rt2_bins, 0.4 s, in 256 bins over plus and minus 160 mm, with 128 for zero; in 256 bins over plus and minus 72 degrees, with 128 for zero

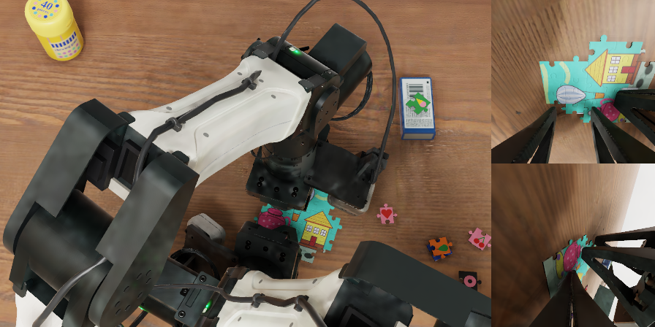R 279 16 12, 76 -28 -58, 57 -15 81, 0. L 334 15 15, -2 2 -100, -96 27 2, 40. Camera 5 1 850, 39 7 -92, 6 -100 -5

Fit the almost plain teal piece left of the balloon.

0 128 129 128 128 128 128 255 131 126 137 126 126 128 145
